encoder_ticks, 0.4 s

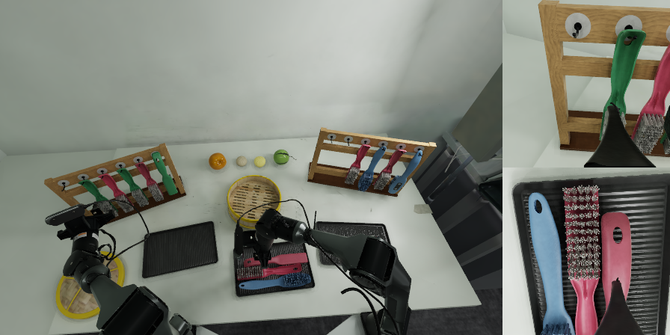R joints 55 114 -87 4 62 -37, 226 49 90, 1 11 -99, 100 1 1, 38. L joints 54 80 -48 72 -30 -62, 329 563 258, 87 40 -29, 41 -91 -1, 39. Camera -71 74 926, 62 -2 -79, -6 -100 -2
2673,3348,1059,2094,2756,1627,38,2662,2957,1506,2872,1710,1337,39

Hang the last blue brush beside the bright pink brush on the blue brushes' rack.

2689,3385,1026,2080,2796,1628,39,2662,2957,1506,2872,1710,1337,39
